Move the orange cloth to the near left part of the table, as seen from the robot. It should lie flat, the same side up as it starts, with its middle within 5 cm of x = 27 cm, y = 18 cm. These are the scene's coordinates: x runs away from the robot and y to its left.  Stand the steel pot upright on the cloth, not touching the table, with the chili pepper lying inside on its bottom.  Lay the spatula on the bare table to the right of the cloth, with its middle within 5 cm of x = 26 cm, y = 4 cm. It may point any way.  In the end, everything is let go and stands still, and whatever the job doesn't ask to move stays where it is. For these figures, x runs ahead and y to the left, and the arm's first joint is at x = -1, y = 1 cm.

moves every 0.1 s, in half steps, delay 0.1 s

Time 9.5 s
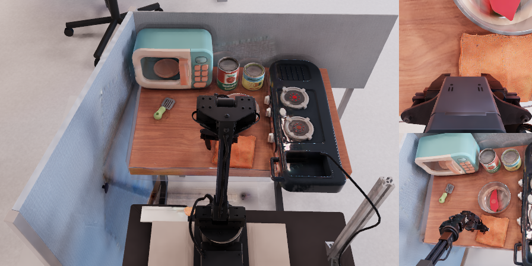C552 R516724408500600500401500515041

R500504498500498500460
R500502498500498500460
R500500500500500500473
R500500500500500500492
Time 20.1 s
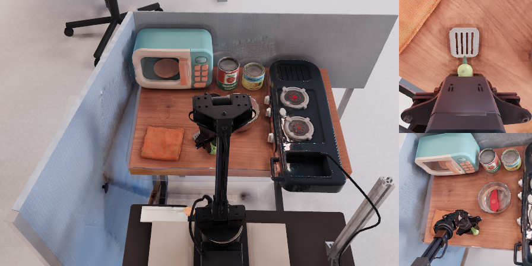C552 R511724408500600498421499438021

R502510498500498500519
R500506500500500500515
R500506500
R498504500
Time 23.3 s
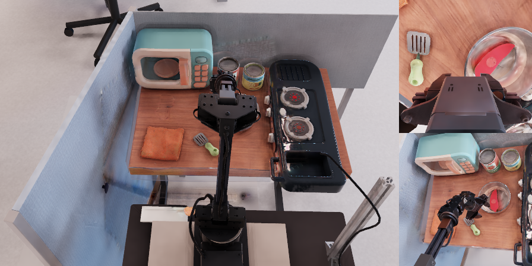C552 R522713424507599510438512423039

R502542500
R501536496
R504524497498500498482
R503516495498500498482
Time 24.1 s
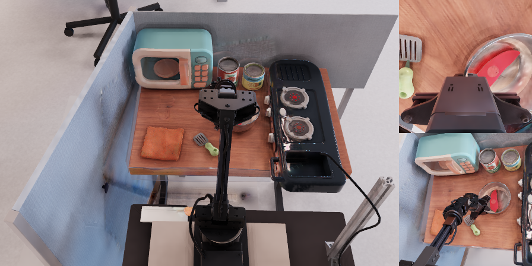C552 R522720426508599511439514422008

R501502496498502500493
R501502496498502500493
R499490496
R500478498
R502456498
R500440498
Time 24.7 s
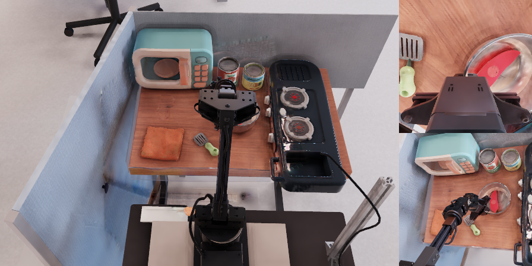C552 R522719424508599509439512422008

R499452506
R499474510506500501493
R499490504
R498492502
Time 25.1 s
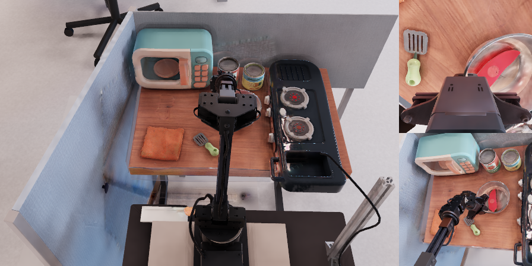C552 R522713424508599509438512422008

R498492502
R499490504
R498492502
R500494502
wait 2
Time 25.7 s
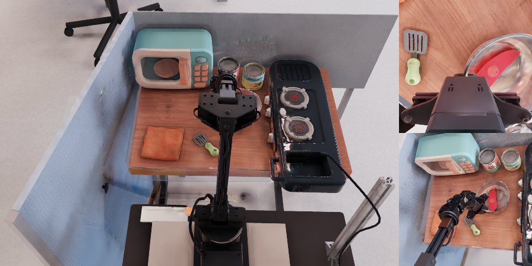C552 R522713425509599509438513422008

hold
R481498493500498500493
R464498487500496500493
R431496471500486500493
R397498454498476500493
R373502445500468500493
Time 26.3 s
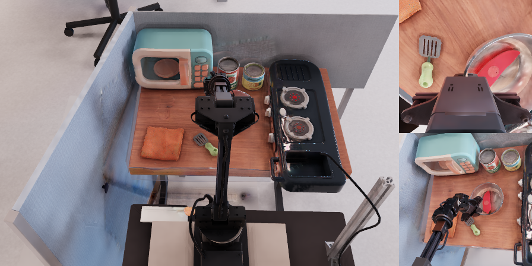C552 R515712421507599509441512420008

R365506442502460500493
R363510434500458498493
R363508434502460500493
R382518438502468500493
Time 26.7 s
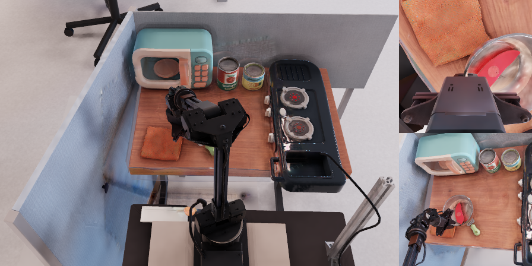C552 R490712409506599509459511409008

R401530443504476499493
R440536462502484500493
R471538478500490498493
R491526491500496498524
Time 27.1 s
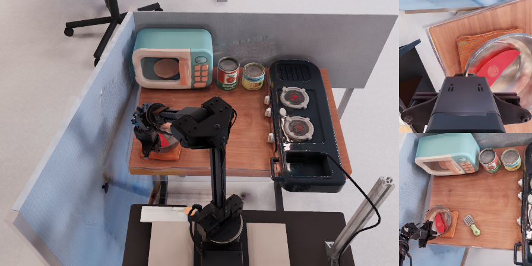C552 R474716401503599513471513405008

R497514496500498498524
R500508498500498498518
R500506498
R499508496
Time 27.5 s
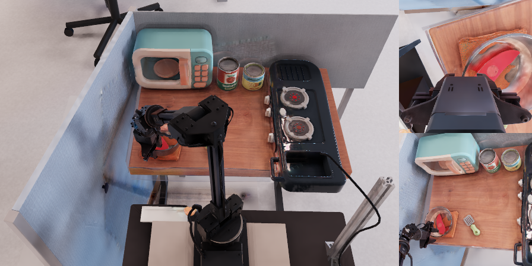C552 R473717401504599512471513405030

R499508496
R500506498
R500504498
hold
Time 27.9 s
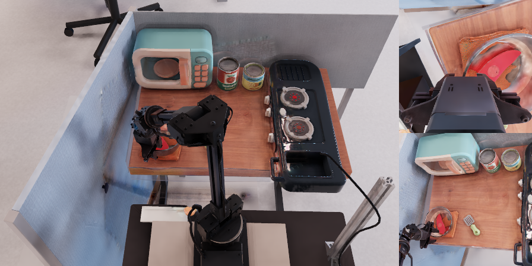C552 R473718400504599512472513405030

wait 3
R500486498
R500472500
R497440496
R497410494
R514406500499500506526
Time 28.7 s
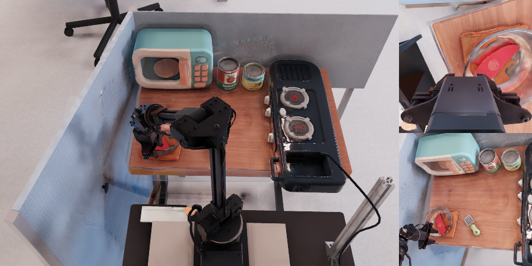C552 R474712399507599511472512405030

R535418503495500507526
R563438503485504508515
R584450506483506508500
R572466506487508506500
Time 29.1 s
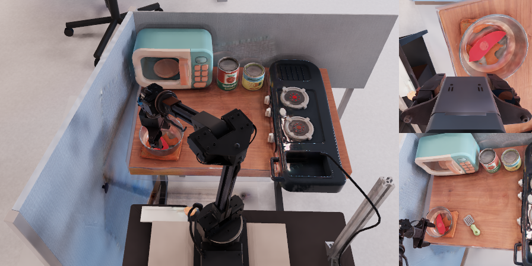C552 R481699399504600505477506403055

R547474503491508505500
R520486501495504505500
R508490501
R502492498
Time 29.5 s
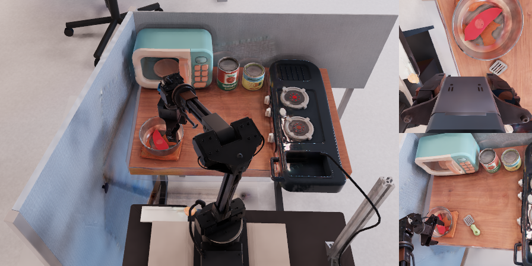C552 R489696400502600500474500403055

R500494498
R500494498
R500494498
R502494500
hold
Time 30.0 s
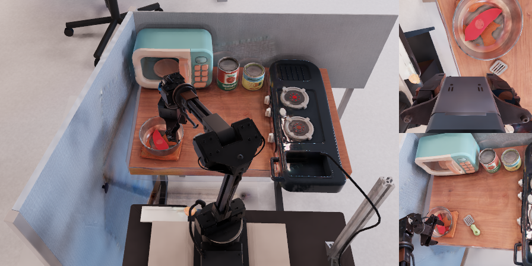C552 R489695400501600499474500404055

hold
hold
hold
hold
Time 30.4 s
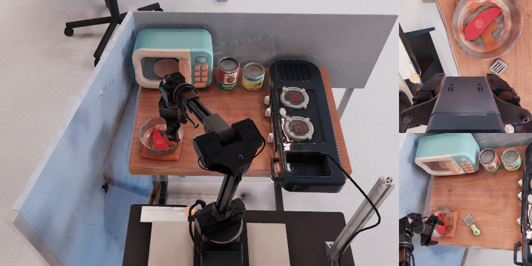C552 R490695400501600499473500404055

hold
hold
hold
hold
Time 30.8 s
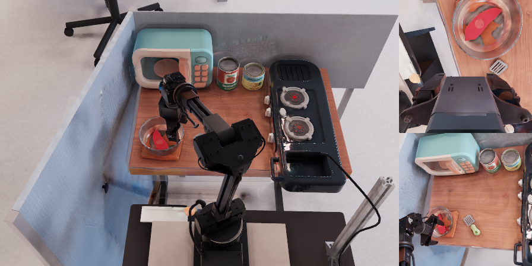C552 R490695400501600499473500404055

hold
hold
hold
hold
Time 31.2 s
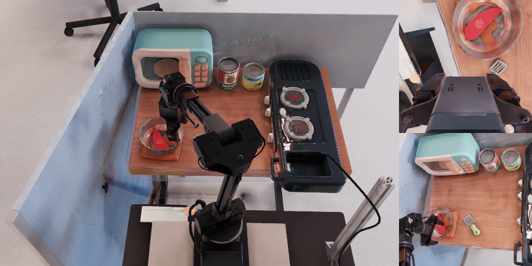C552 R490695400501600499473500404055

done
